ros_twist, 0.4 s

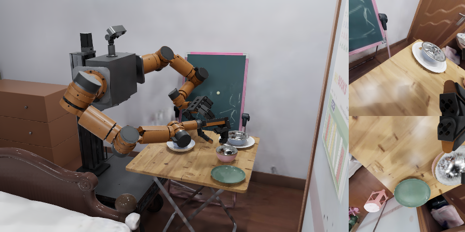R 622 -82 119, 19 -6 -98, -96 -21 -17, 42, tips -95 -76 147, -98 -118 151, -74 -135 149, -37 -91 43, -19 -109 35. L 503 162 136, 58 1 -81, 81 -14 58, 42, tips -96 77 146, -99 120 153, -74 136 149, -37 90 44, -18 109 36. Camera 938 -1678 862, -32 88 -34, 94 34 0

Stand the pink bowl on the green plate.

right_twist: {linear: {x: 0.001, y: 0.007, z: -0.005}, angular: {x: 0.02, y: -0.01, z: 0.00}}
right_gripper: {position: 0.040}
right_thumb: {thumb_x: 0.000, thumb_y: 0.000, thumb_z: 0.000}
right_index: {index_x: 0.000, index_y: 0.000, index_z: 0.000}
right_middle: {middle_x: 0.000, middle_y: 0.000, middle_z: 0.000}
right_ring: {ring_x: 0.000, ring_y: 0.000, ring_z: 0.000}
right_little: {little_x: 0.000, little_y: 0.000, little_z: 0.000}
left_twist: {linear: {x: 0.000, y: 0.000, z: 0.000}, angular: {x: 0.00, y: 0.00, z: 0.00}}
left_gripper: {position: 0.041}
left_thumb: {thumb_x: 0.000, thumb_y: 0.000, thumb_z: 0.000}
left_index: {index_x: 0.000, index_y: 0.000, index_z: 0.000}
left_middle: {middle_x: 0.000, middle_y: 0.000, middle_z: 0.000}
left_ring: {ring_x: 0.000, ring_y: 0.000, ring_z: 0.000}
left_little: {little_x: 0.000, little_y: 0.000, little_z: 0.000}
